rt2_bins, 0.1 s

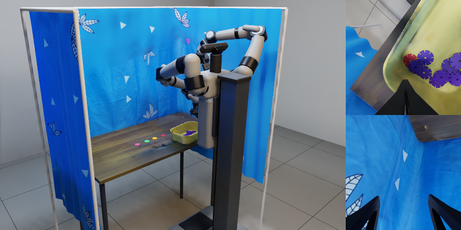R 362 -245 438, 49 -39 -78, 35 91 -24, 59. L 242 -158 101, -24 -9 -97, 73 64 -24, 0. Camera -1081 1152 824, 73 -59 -34, -63 -78 0

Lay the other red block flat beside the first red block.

0 128 128 128 128 128 128 85 128 128 128 128 129 128 253
